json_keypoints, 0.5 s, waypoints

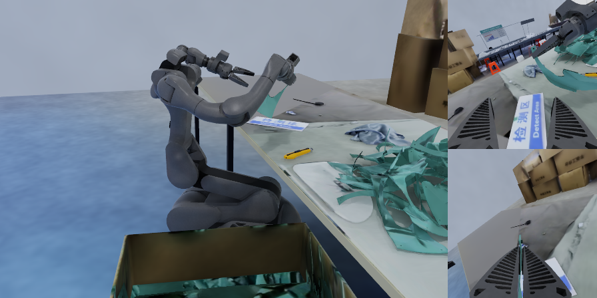R 240 240 266, 16 92 -35, 83 -31 -46, 4. L 14 330 245, 94 -1 -34, -11 -95 -29, 119. Base. Camera 319 -1765 619, -20 92 -34, 98 21 0
{"right": {"points": [220.5, 128.8, 307.2, 229.5, 243.6, 271.3, 249.9, 235.9, 260.1]}, "left": {"points": [-98.6, 330.9, 285.5, 6.7, 264.2, 224.8, 21.9, 396.4, 264.6]}, "base": [0.0, 0.0, 0.000]}

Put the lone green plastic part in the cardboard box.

{"right": {"points": [305.2, -71.6, 267.1, 342.1, 43.0, 266.8, 353.6, 37.5, 251.4]}}
